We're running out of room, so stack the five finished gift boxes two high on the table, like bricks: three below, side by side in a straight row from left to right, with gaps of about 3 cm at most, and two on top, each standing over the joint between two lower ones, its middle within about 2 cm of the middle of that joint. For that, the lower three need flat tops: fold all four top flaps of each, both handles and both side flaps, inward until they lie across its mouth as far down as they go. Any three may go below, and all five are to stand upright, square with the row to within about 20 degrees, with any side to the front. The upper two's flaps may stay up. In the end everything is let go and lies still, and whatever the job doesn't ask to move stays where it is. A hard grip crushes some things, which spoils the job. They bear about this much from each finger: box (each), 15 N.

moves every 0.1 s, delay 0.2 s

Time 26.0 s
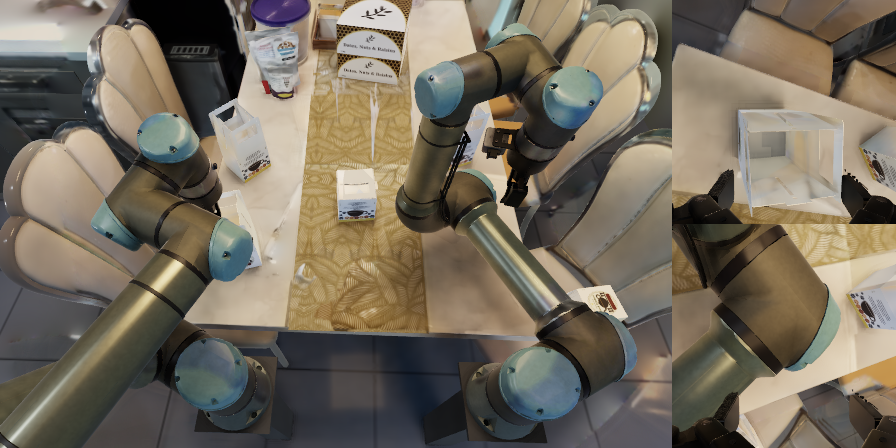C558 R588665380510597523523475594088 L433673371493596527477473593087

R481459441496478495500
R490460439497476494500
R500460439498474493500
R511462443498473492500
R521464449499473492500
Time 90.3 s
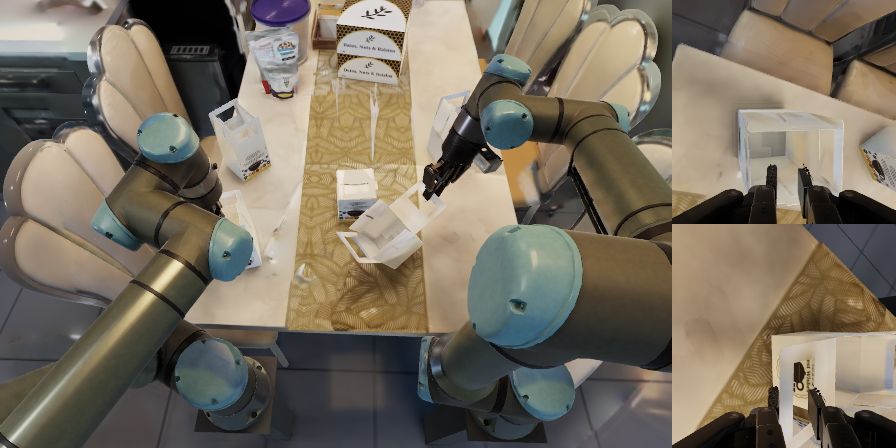C558 R552684389472594482420466450027 L433673371493596527477473593019

R492500494507500490500
R492501494507500489500
R491501493508500488500
R489502492510500486500
R491501494508500490500
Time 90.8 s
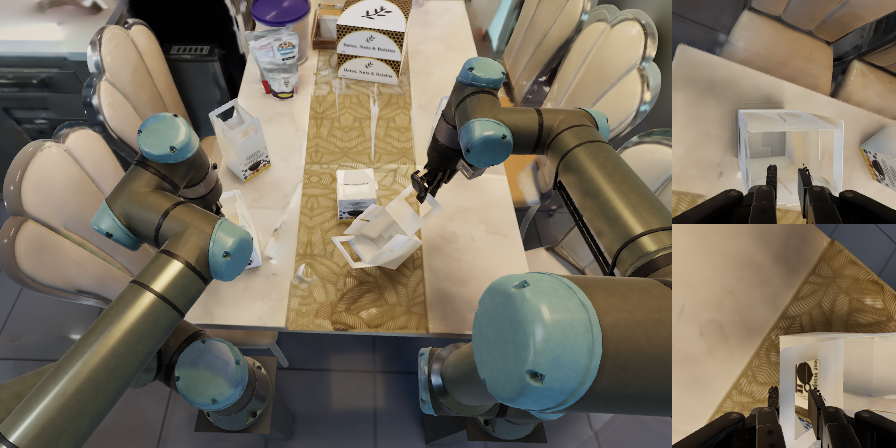C558 R548684386488599492416486448027 L433673371493596527477473593019

R496495498504500494500
R502488501502500497500
R504483502502500497500
R503489501
R499490500
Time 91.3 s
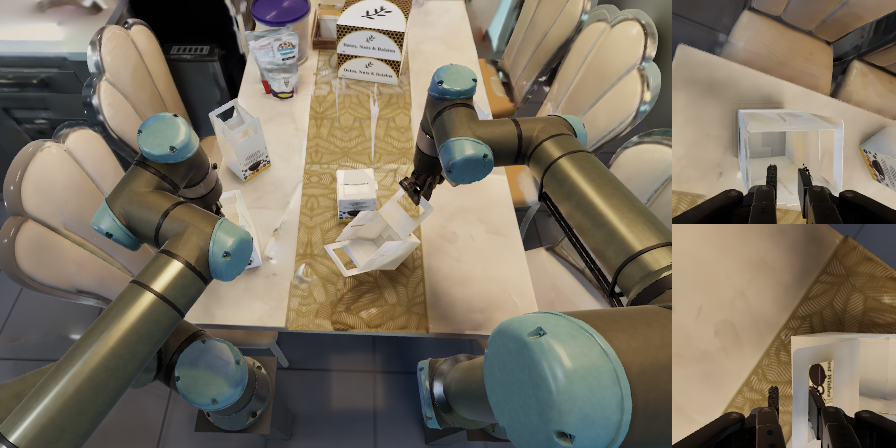C558 R546681385499600499415499447027 L433673371493596527477473593019

R496491498
R495486497500500500494
R495485496500500500494
R494484496500500500494
R494484496
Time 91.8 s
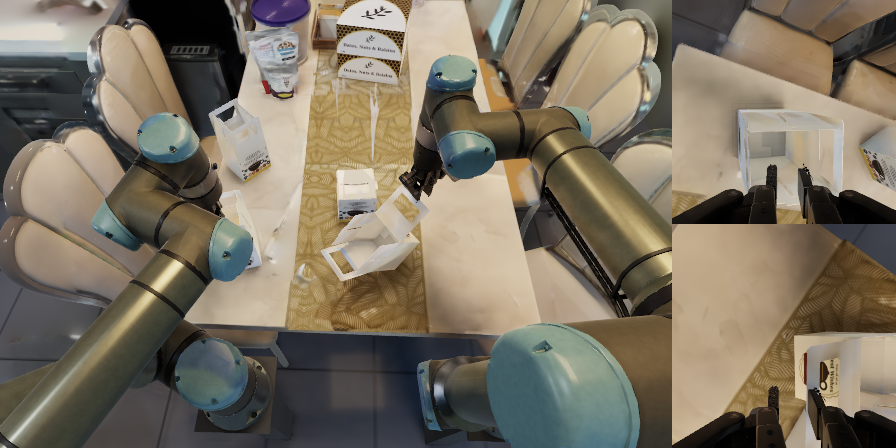C558 R545676385500600500415500447021 L433673371493596527477473593019

R494484496
R495486496
R497492498
R499497499
hold
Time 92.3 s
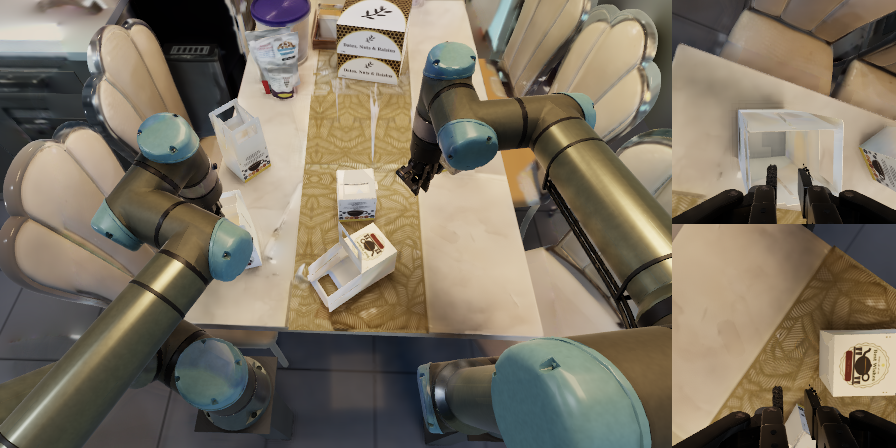C558 R543670383500600500415500447020 L433673371493596527477473593019

hold
L498491501
L493469502
L487441503
L482425501
L481427497
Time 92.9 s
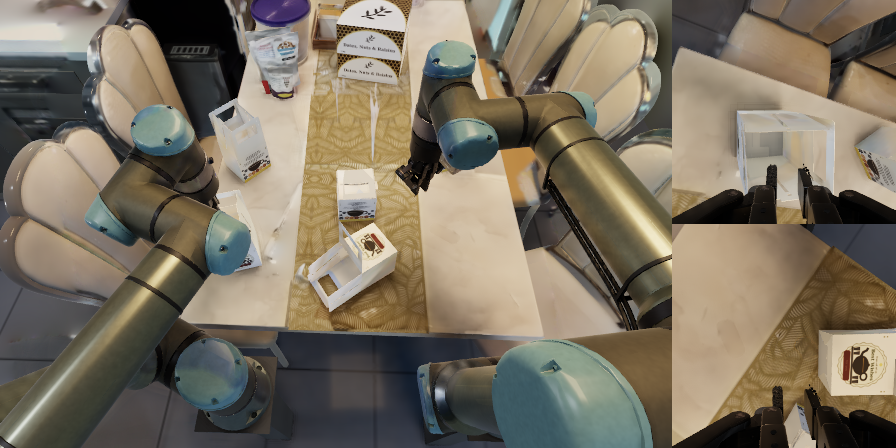C558 R543670383500600500415500447020 L431664372493596527477473593019

L485448495
L493475497
L498494499
hold
hold
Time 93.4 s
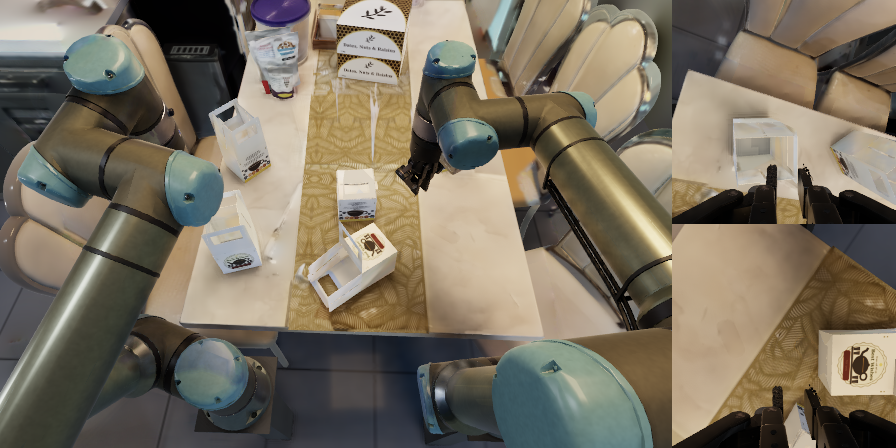C558 R543670383500600500415500447020 L426643371493596527477473593019

hold
R499501499500501499500
R494503495499501496500
R488506489498502492500
R481508483497502487500
R477508479498502483500
R472507476500502479500
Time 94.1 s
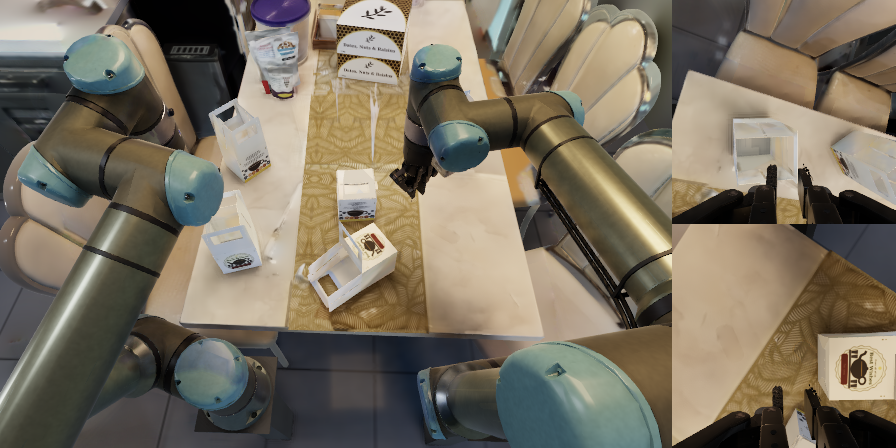C558 R539671380508600498414506449020 L426643371493596526477473593019

R469506475503501477500
R465503474508500476500
R463500475512498477500
R461496475516497478500
R459494476518495481500
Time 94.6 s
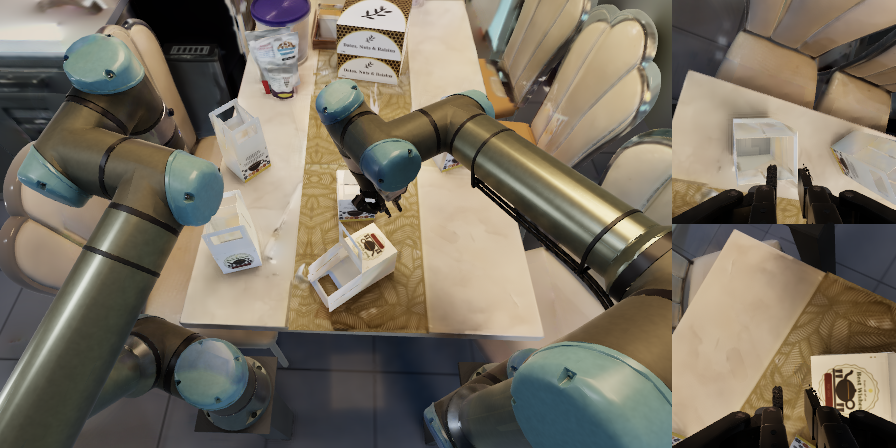C558 R525673369542591503421538452020 L426643371493596527477473593019

R458493477520494484500
R459493479519493488500
R464493481517493491500
R471494484514494494500
R481496490509496496500
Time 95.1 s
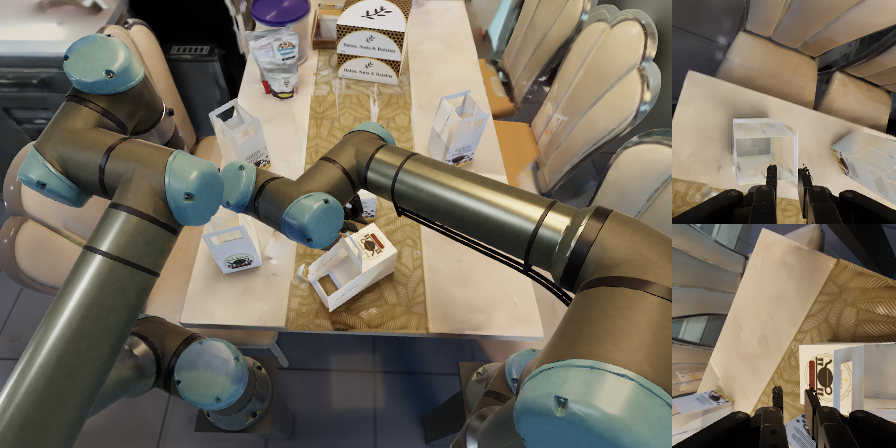C558 R506670360561573531438568461020 L426643371493596527477473593020

R491498496504498498500
R498500500
hold
hold
hold
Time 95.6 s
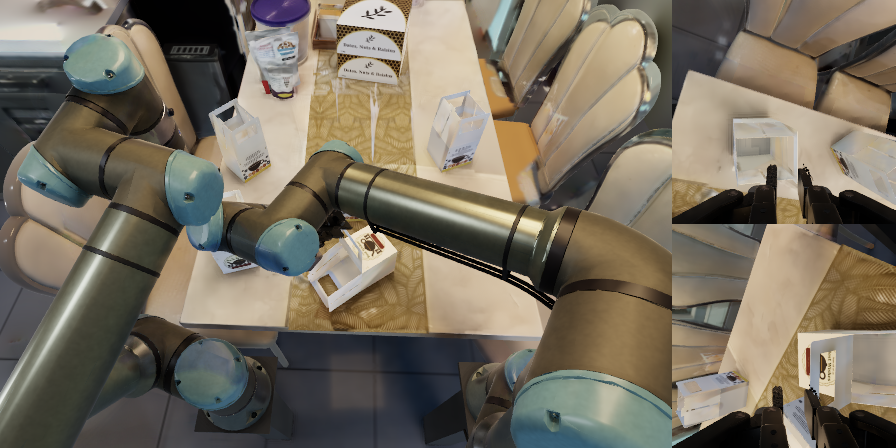C558 R502669358562568539442573464020 L426643371493596527477473593020

hold
R502505501500500500520
R504511502500500500520
R505515504500500500520
R505514504500500500508
R505514504
R505515503
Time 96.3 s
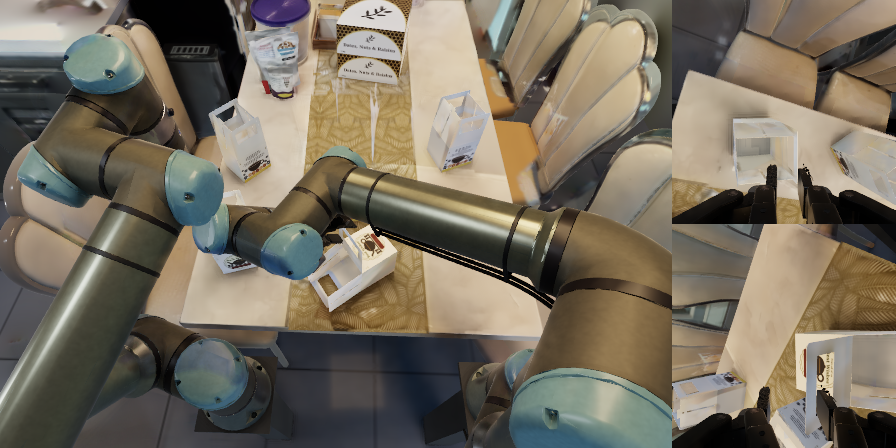C558 R503673359562568539442573464041 L426643371493596527477473593020

R505516504
R506516504
R505514504
R506512504
R507510505
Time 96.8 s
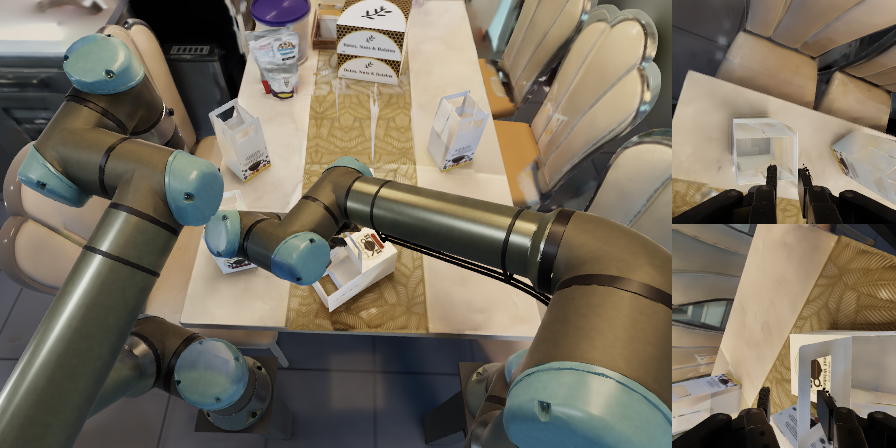C558 R506680360562568539442573464041 L426643371493596527477473593020

R509510505
R508508505
R507507504
R506506504
R505506504
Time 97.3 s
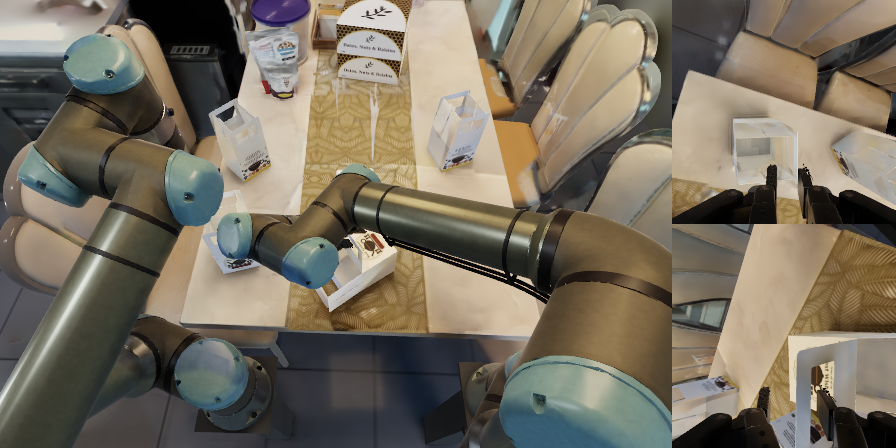C558 R509684362562568539442573464041 L426643371493596527477473593020

R504505504
R504505503
R504504503
R504504502
R503503502
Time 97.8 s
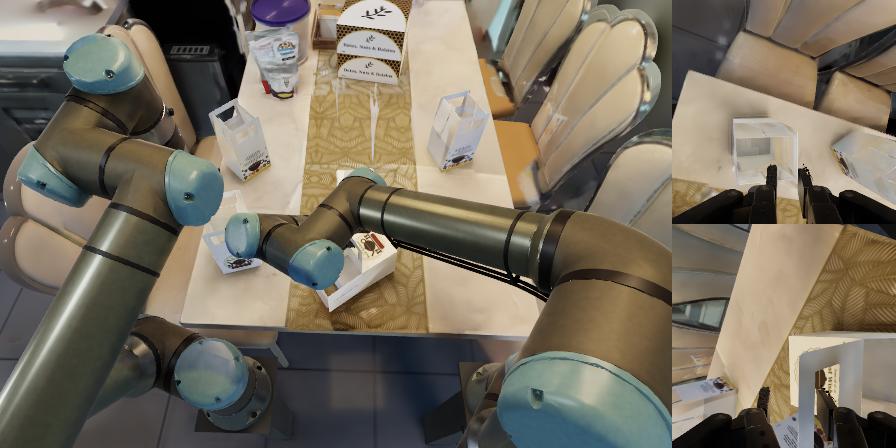C558 R511686363562568539442573464041 L426643371493596527477473593020

R503503502
R503503502
R503502502
R502502501
R502501502
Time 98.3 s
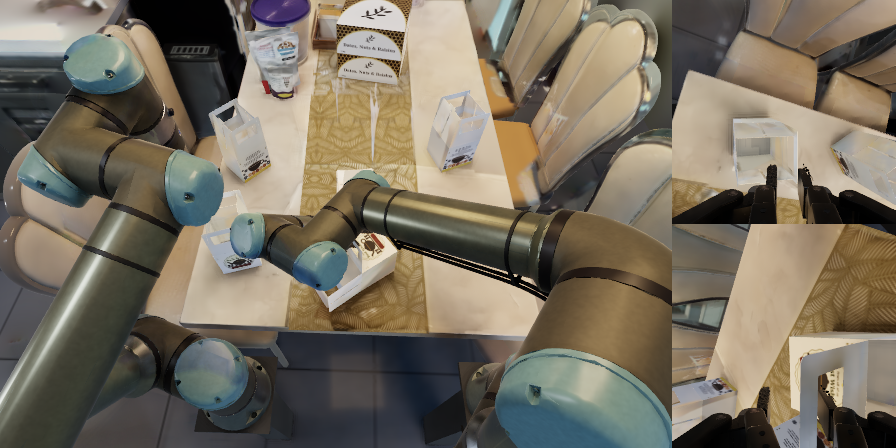C558 R513688364562568539442573464041 L426643371493596527477473593020

R502502501
R502502501
R501502501
R501501502
R502502502
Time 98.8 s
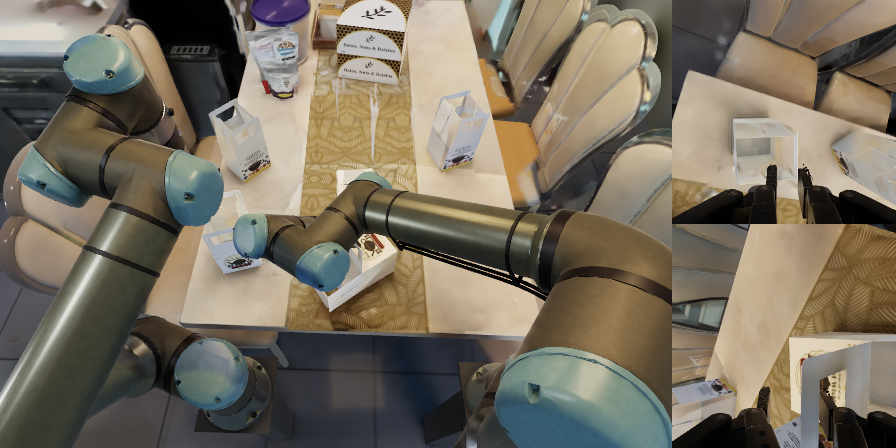C558 R513689365562568539442573464041 L426643371493596527477473593020

R502502501
R502502501
R501502501
R502502501
R501501501
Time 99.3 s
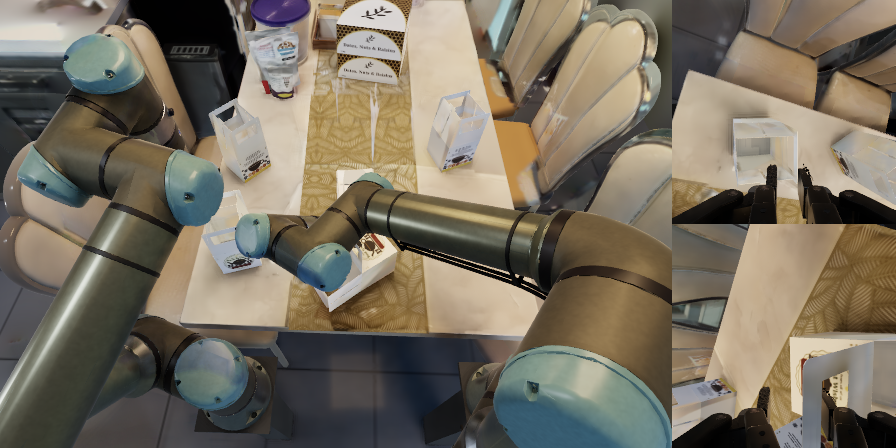C558 R514689365562568539442573464041 L426643371493596527477473593020

hold
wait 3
R501496501
R501492501
R506490504
R509491506
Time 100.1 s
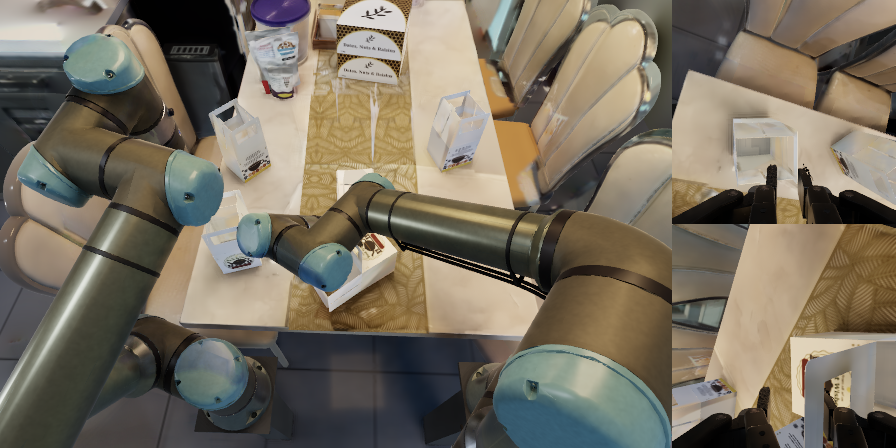C558 R515689366562568539442573464041 L426643371493596527477473593020

R513493508
R513494508
R513494508
R513493508
R513493508
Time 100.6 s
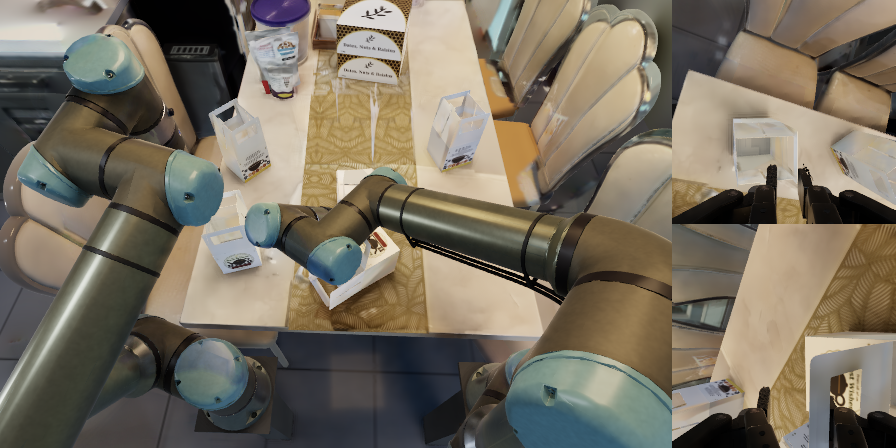C558 R520685369562568539442573464041 L426643371493596527477473593020

R511494507
R511496507
R512497507
R514497509
R514497509
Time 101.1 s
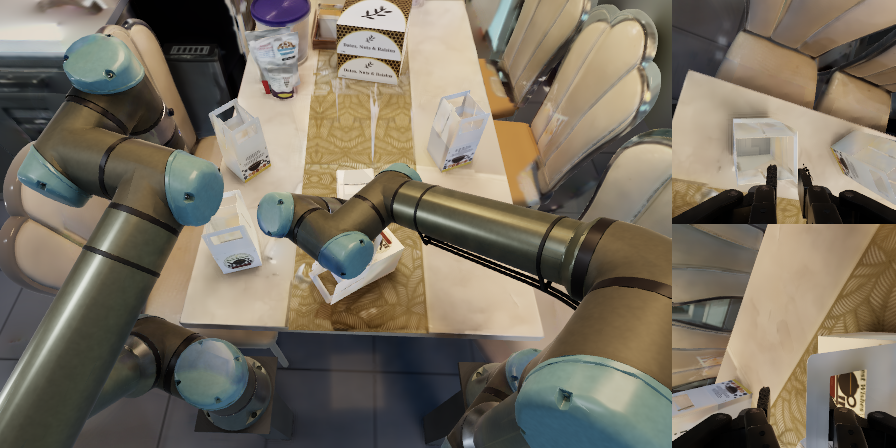C558 R525683372562568539442573464041 L426643371493596527477473593020

R514496509
R514497508
R513497508
R511498507
R510498506
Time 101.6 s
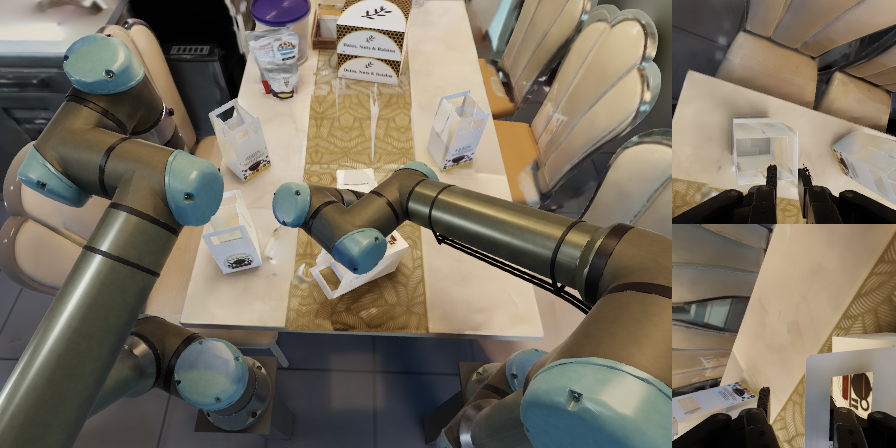C558 R531681376562568539442573464041 L426643371493596527477473593020

R509499506
R509500506
R508500506
R508500504
R507500504
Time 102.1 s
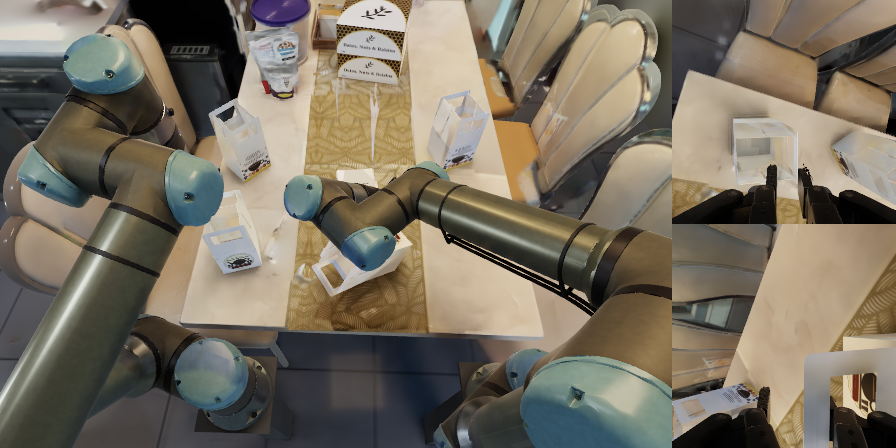C558 R535681379562568539442573464041 L426643371493596527477473593020

R507500503
R506500504
R505500503
R504501503
R504501502
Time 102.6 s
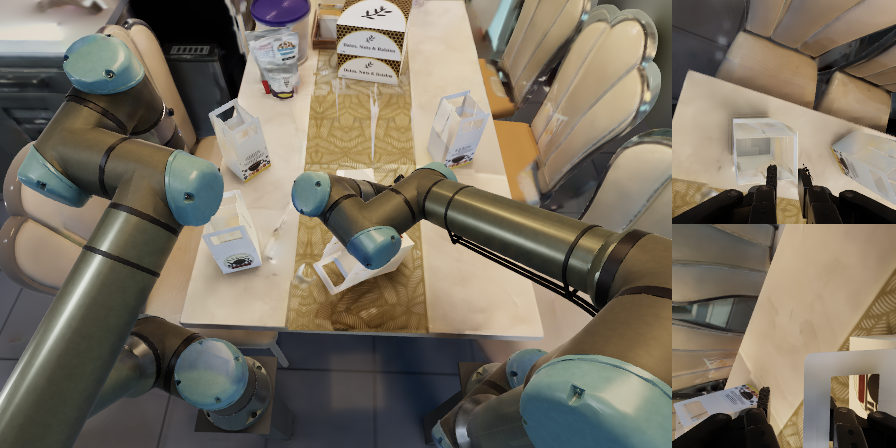C558 R538681380562568539442573464041 L426643371493596527477473593020

R504500502
R504500502
R503500501
R503500501
R503500501
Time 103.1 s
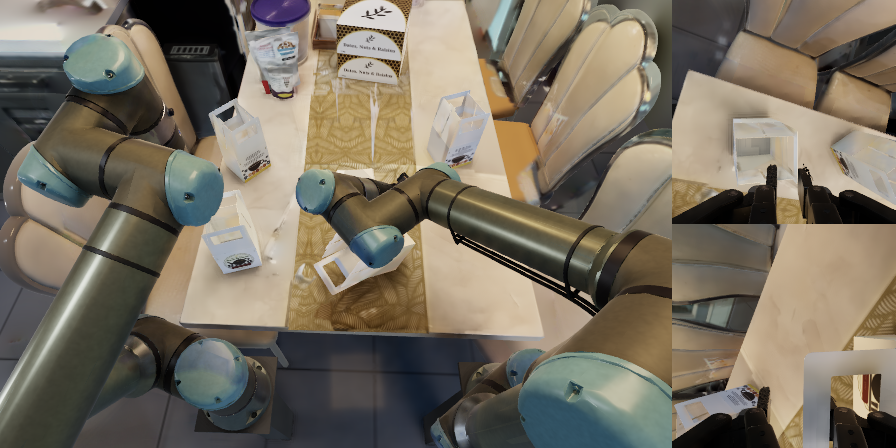C558 R540681381562568539442573464041 L426643371493596527477473593020

R503500501
R503500501
R502500501
R503500502
R502500501
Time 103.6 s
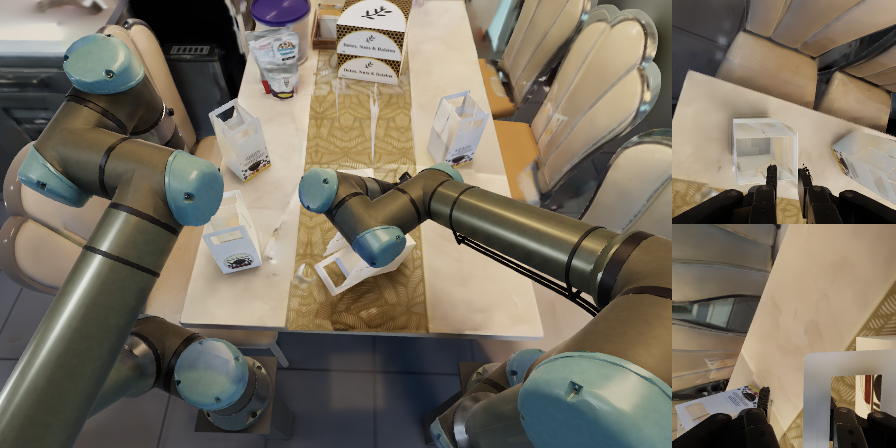C558 R541681382562568539442573464041 L426643371493596527477473593020

R503501501
R502500501
R503500501
R502500501
hold
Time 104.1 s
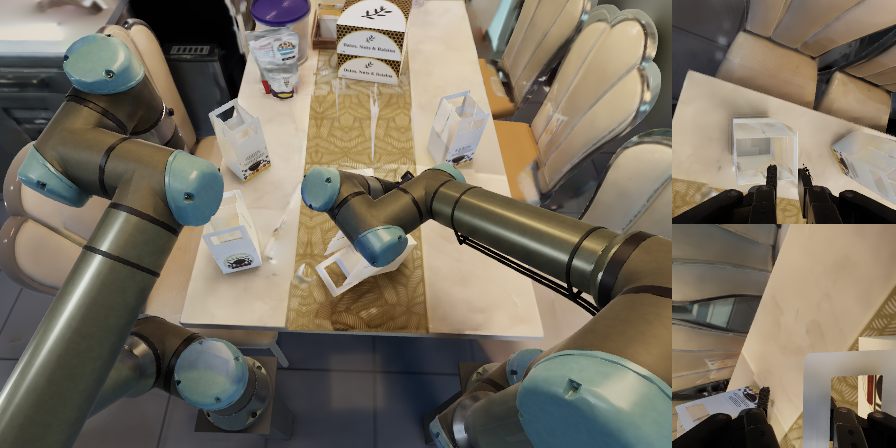C558 R542681383562568539442573464041 L426643371493596527477473593020

hold
hold
hold
hold
hold
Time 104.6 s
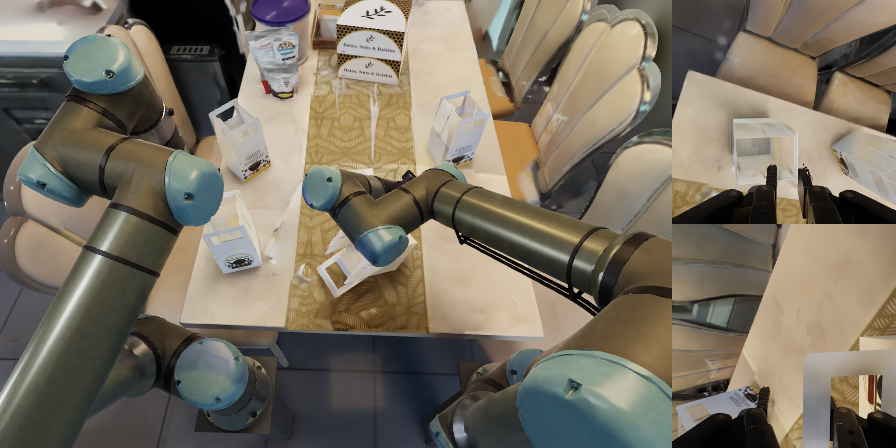C558 R542681383562568539442573464041 L426643371493596527477473593020

hold
hold
hold
hold
hold
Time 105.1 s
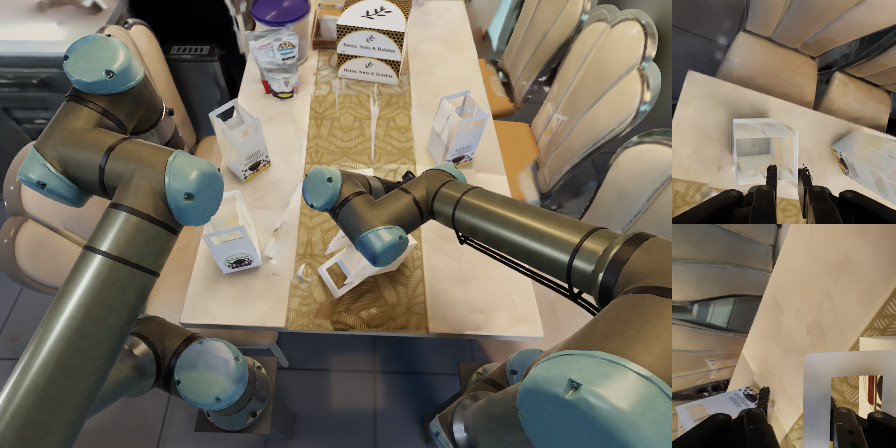C558 R542681383562568539442573464041 L426643371493596527477473593020

hold
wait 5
R505501503
R510502506
R514503509
R513502509
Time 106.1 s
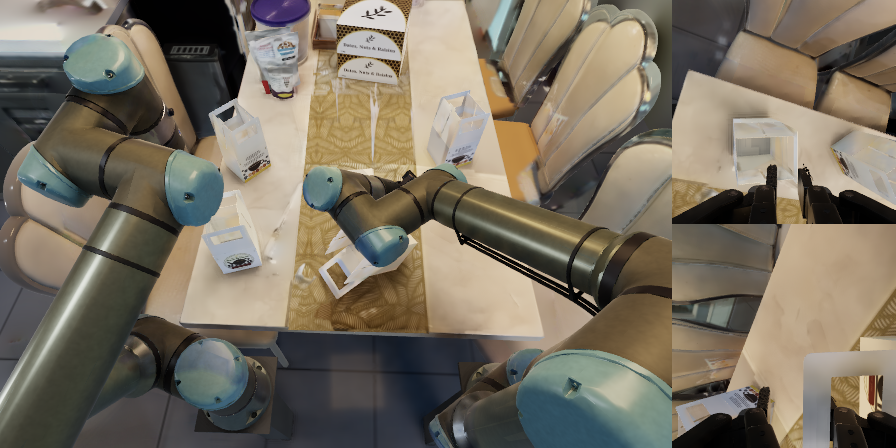C558 R544682384562568539442573464041 L426643371493596527477473593020

R513502510
R513502509
R514502509
R513503508
R513504509
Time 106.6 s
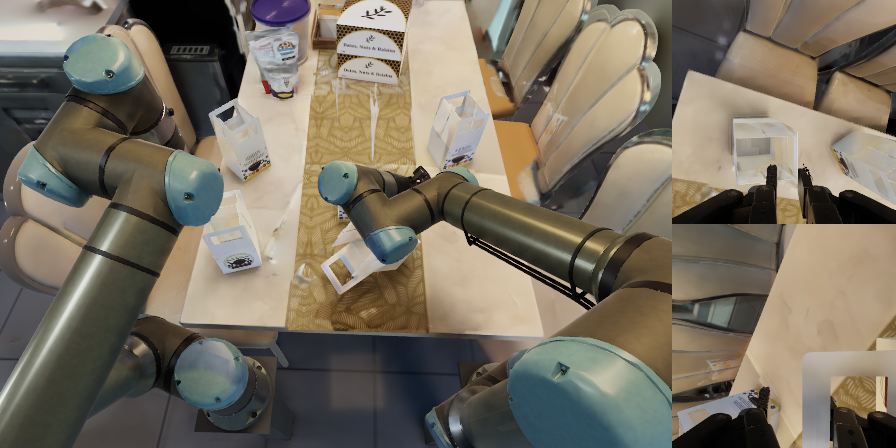C558 R550683388562568539442573464041 L426643371493596527477473593020

R512505509
R513506509
R512506508
R511506507
R509506506
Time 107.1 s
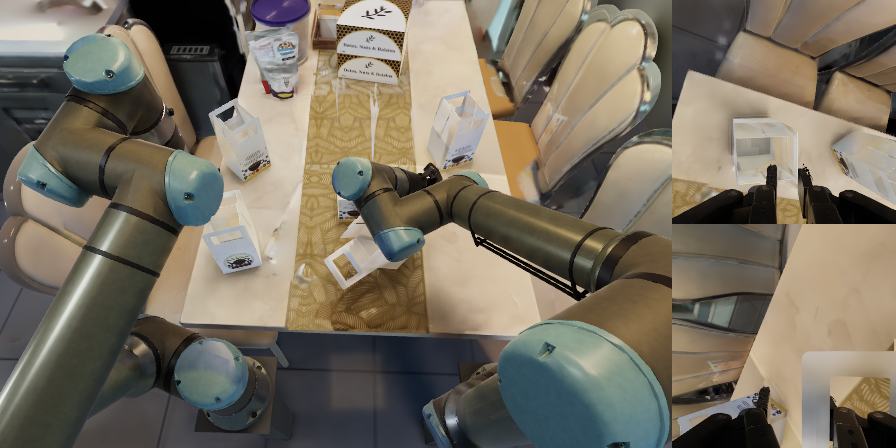C558 R556685391562568539442573464041 L426643371493596527477473593020

R508505505
R506504504
R506503504
R506502504
R506502505
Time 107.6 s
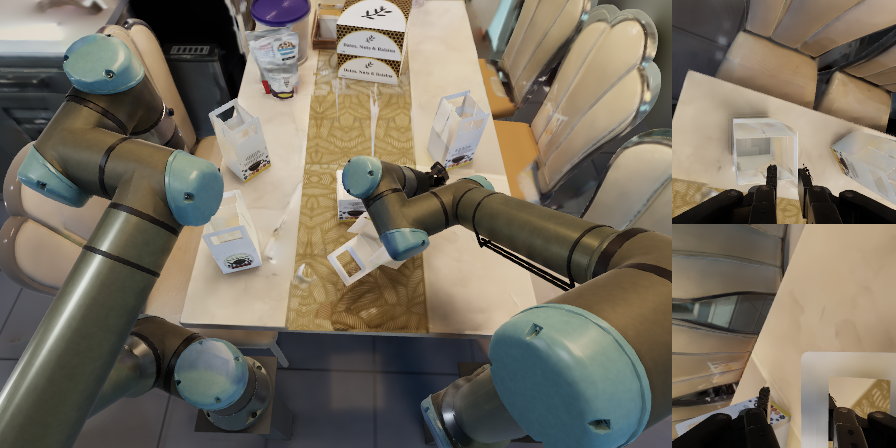C558 R560686393562568539442573464041 L426643371493596527477473593020

R505502504
R505502504
R505502503
R503501502
R502501501
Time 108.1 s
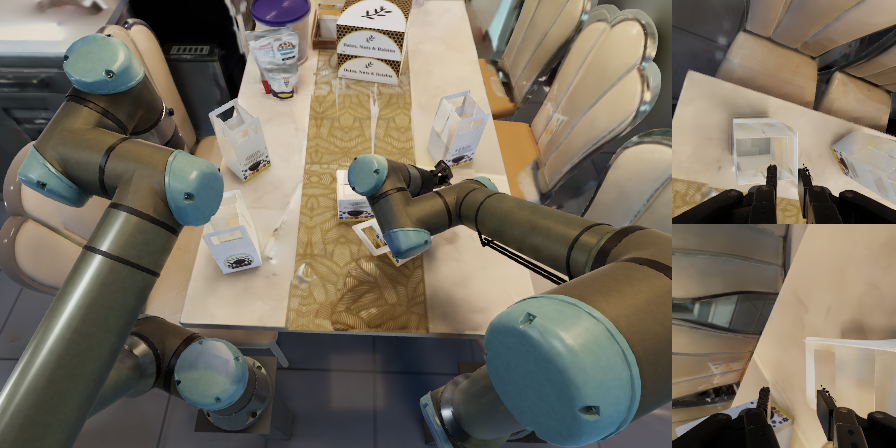C558 R562687395562568539442573464041 L426643371493596527477473593020

R502500502
R503500502
R503500502
R502500502
R502500502
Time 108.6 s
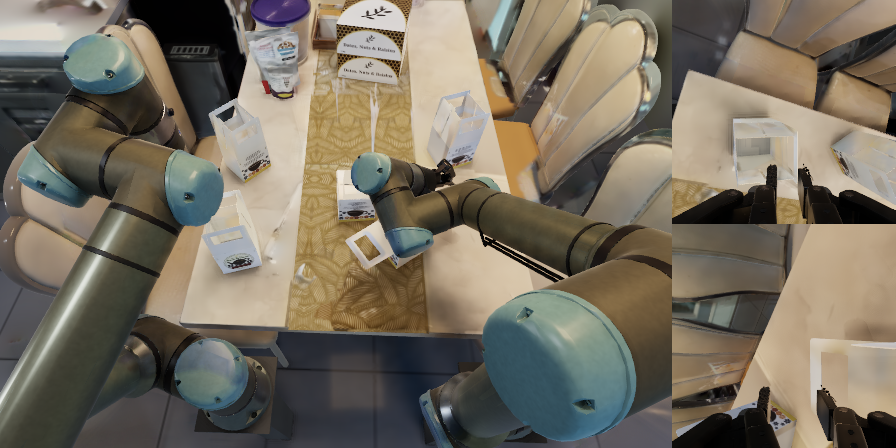C558 R564687396562568539442573464041 L426643371493596527477473593020

hold
R500501501
R499502499
R498503499
R498503499
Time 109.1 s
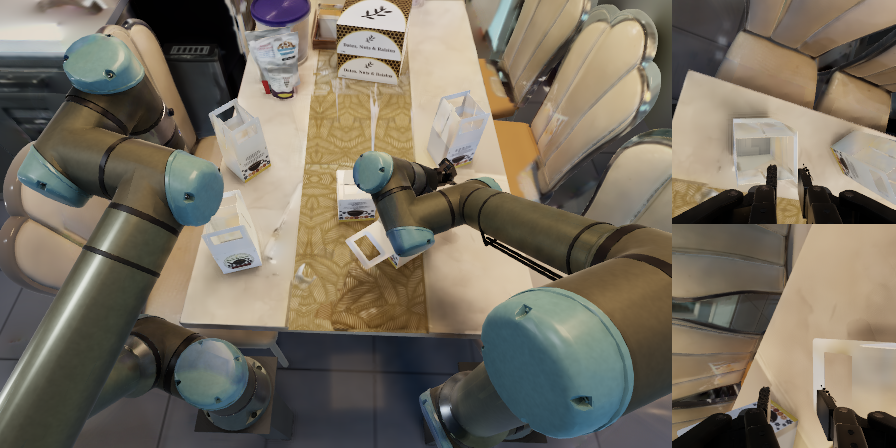C558 R564687396562568539442573464041 L426643371493596527477473593020

R498503499
R498503499
R498502499
R498502499
R499502499
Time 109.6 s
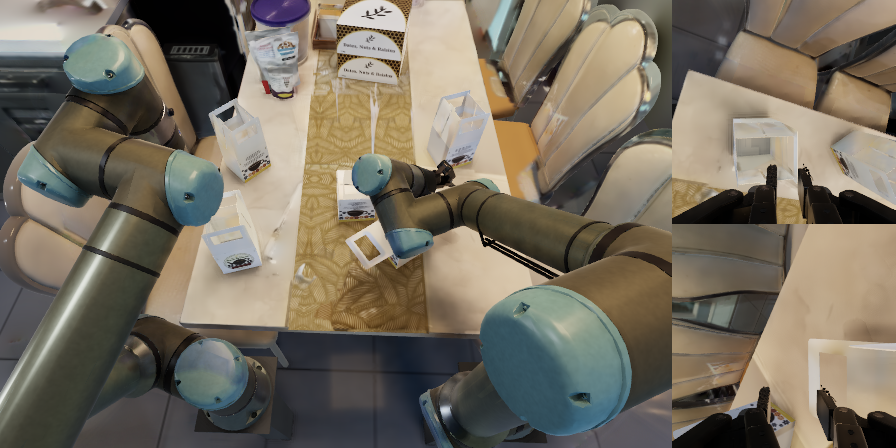C558 R563689396562568539442573464041 L426643371493596527477473593020

hold
hold
hold
hold
R498494498500500500540
R496489496500500500540
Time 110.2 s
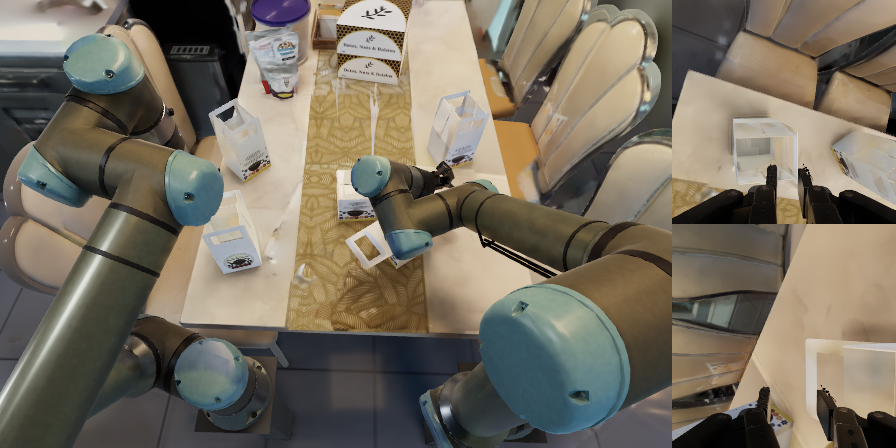C558 R563689396562568539442573464041 L426643371493596527477473593020

R495484495500500500540
R495483496500500500534
R495483496500500500522
R496486496501500500510
R496486496
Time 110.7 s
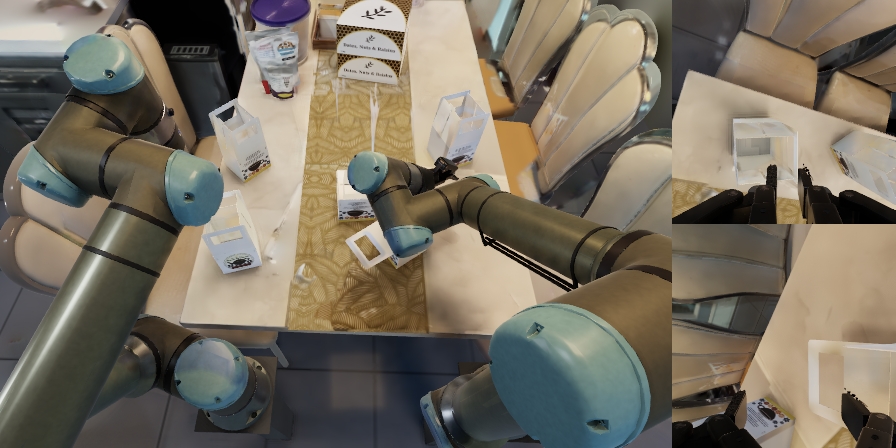C558 R561684394562568538442573463088 L426643371493596527477473593020

R496485495
R495483495
R495484495
R495483495
R495483495
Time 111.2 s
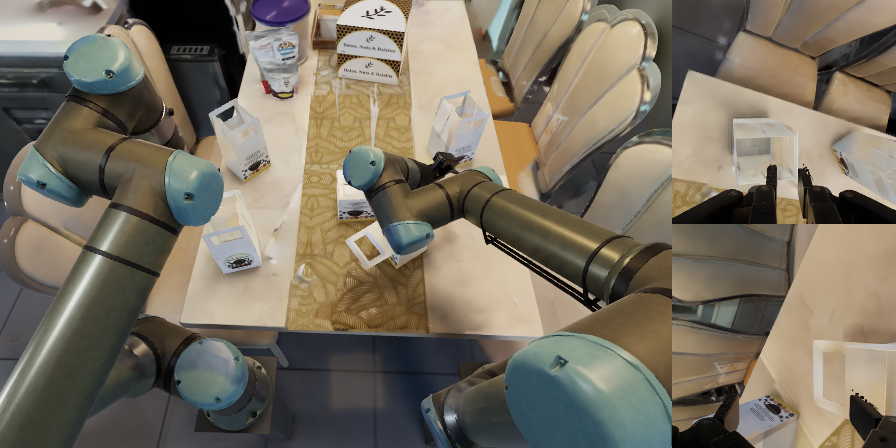C558 R559678392562568539442573464088 L426643371493596527477473593020

R496486496
R497492498
R499497499
hold
hold
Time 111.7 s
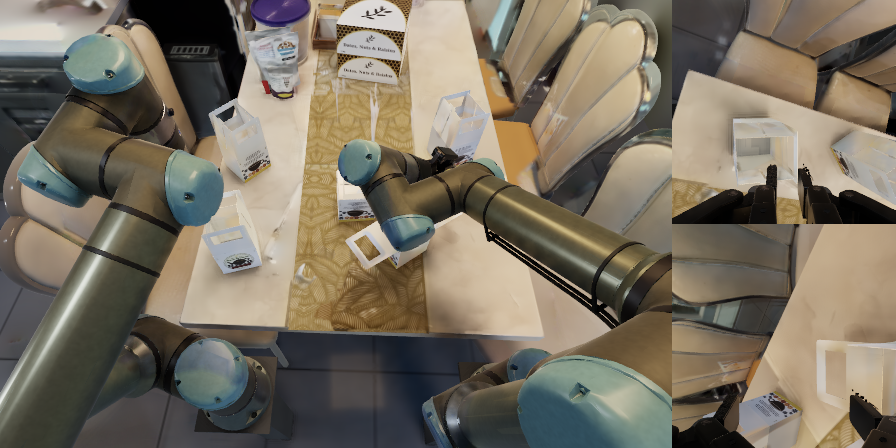C558 R558673390562568539442573464088 L426643371493596527477473593020

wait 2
R493503499500500501500
R475514492499499503500
R450529482498499505500
R430541468496498506500
R422548456496499506500
R424549446496500505500
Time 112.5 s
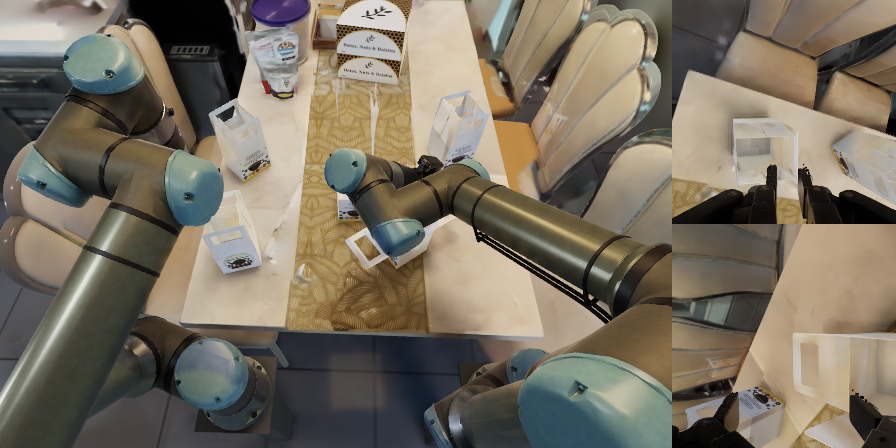C558 R543681385558572538439570462088 L426643371493596527477473593020

R434546444497501504500
R449537449497501502500
R469525464
R486511483
R496503496
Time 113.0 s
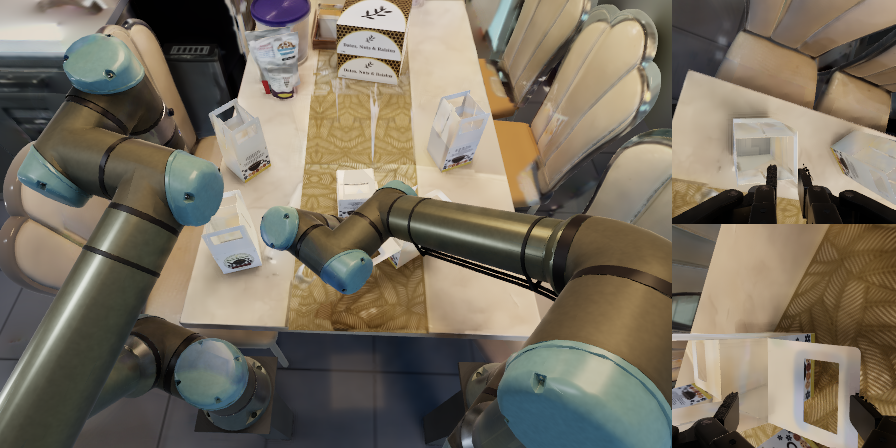C558 R515699364554576535435564459088 L426643371493596527477473593020

hold
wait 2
R503505504
R506508507
R509511510
R509510510
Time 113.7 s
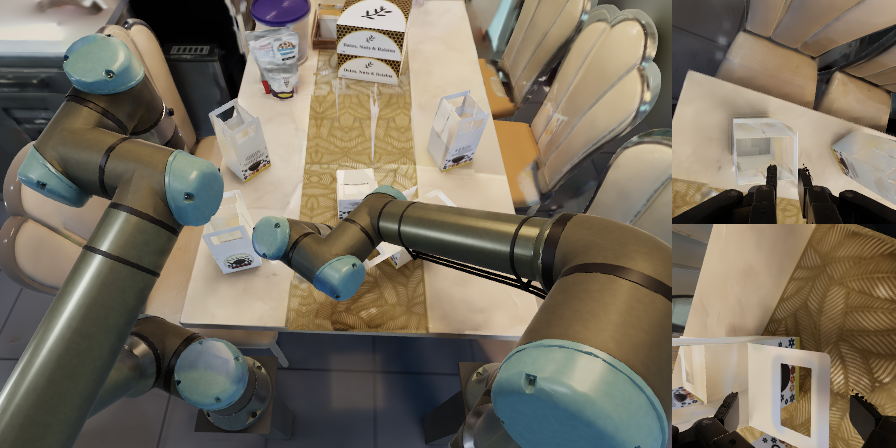C558 R515701364554577534435564459088 L426643371493596527477473593020

R509511511
R506508508
R505499505499500501500
R504490503
R505485503
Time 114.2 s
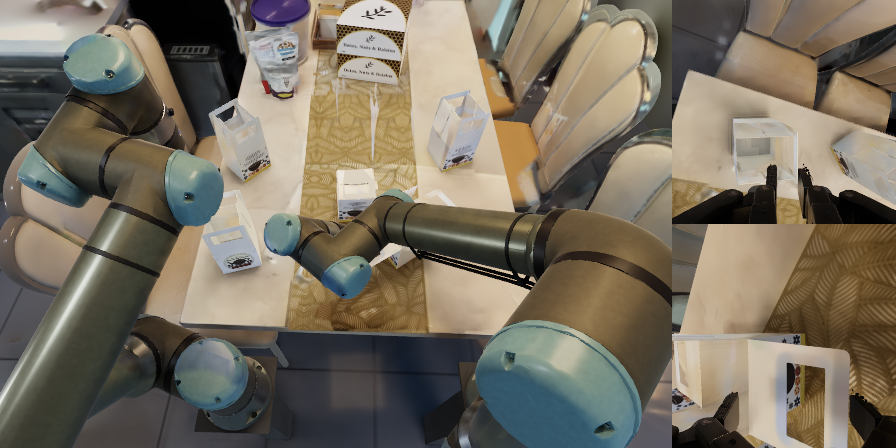C558 R518705368554577534435564459088 L426643371493596527477473593020

R504484503499500502500
R504484503498500503500
R504483503497500504500
R503483503497500504500
R503483503498500504500
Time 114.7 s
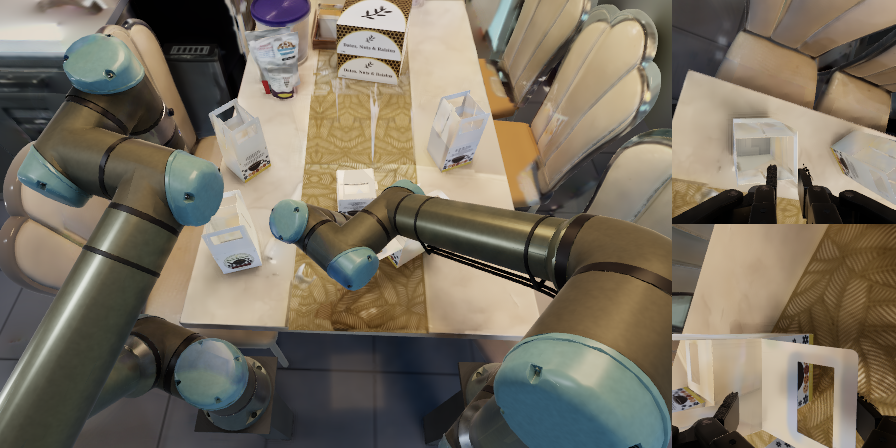C558 R520697369551580532432560457088 L426643371493596527477473593020

R503483502498500504500
R503487502499500503500
R505488503497500504500
R507489505497500505500
R509487506496500506500
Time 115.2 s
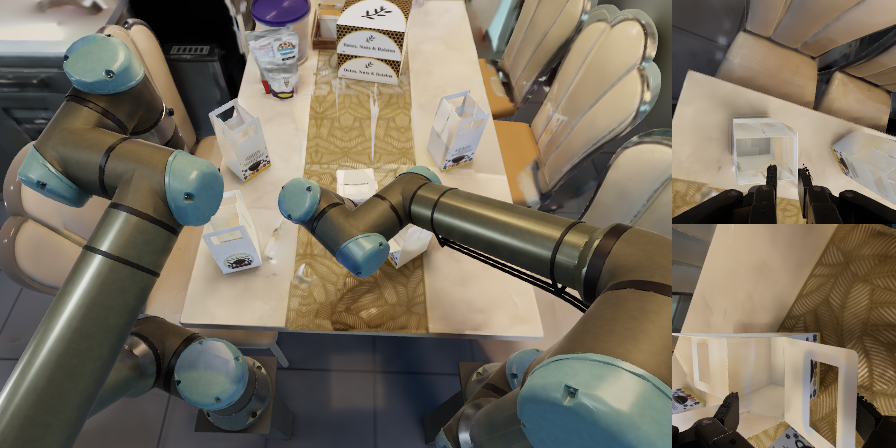C558 R522692370547583529430555456088 L426643371493596527477473593020

R509487506496500506500
R509488506496500506500
R509487506496500506500
R508487506497500506500
R509489507496500506500
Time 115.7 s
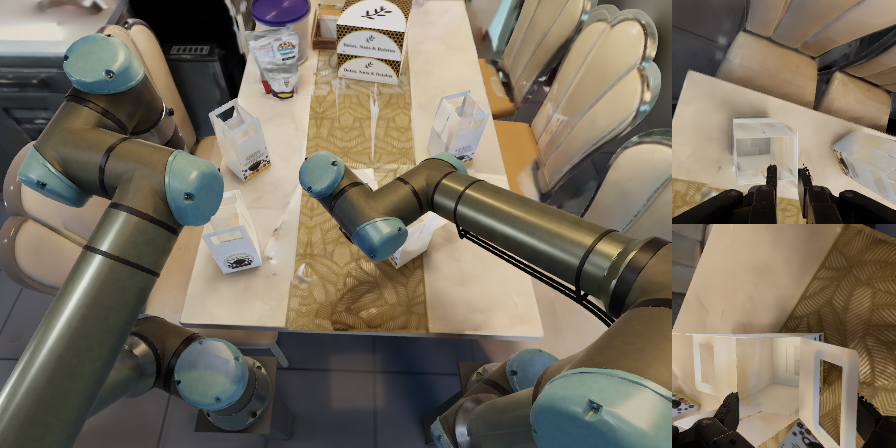C558 R526687372539589524425546453088 L426643371493596527477473593020

R511492508496500506500
R513493508496500506500
R513493508496500506500
R512493508496500506500
R512494508496500506500
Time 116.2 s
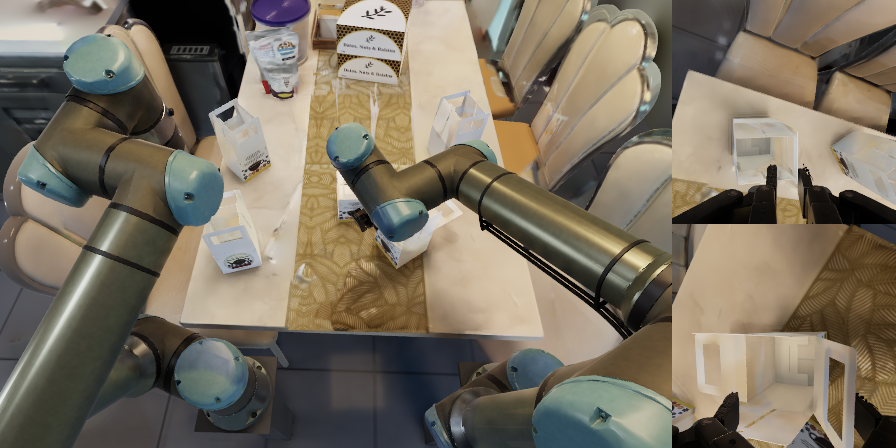C558 R531683376530594519421535451088 L426643371493596527477473593020

R509494506498500504500
R510497506498500504500
R510498507497500504500
R513499509496500505500
R513499509497500505500
